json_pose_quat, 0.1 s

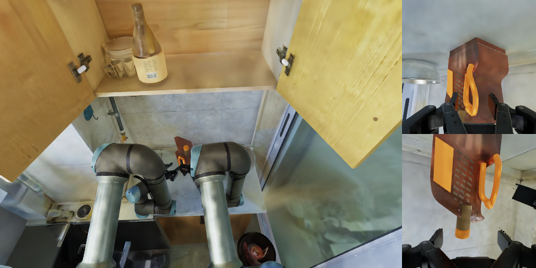R 626 60 220, 92 39 -4, -39 92 -8, 87. L 611 145 147, 74 -59 -33, 62 78 0, 52. Camera -50 -8 1123, 69 -2 -73, -5 -100 -3
{"right": {"position": [0.626, 0.060, 0.220], "rotation": [0.686, -0.174, 0.698, 0.110], "gripper": 0.087}, "left": {"position": [0.611, 0.145, 0.147], "rotation": [0.548, 0.268, 0.769, -0.192], "gripper": 0.052}}

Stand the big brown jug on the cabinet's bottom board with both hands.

{"right": {"position": [0.627, 0.061, 0.216], "rotation": [0.686, -0.174, 0.698, 0.109]}, "left": {"position": [0.613, 0.146, 0.144], "rotation": [0.548, 0.269, 0.768, -0.192]}}
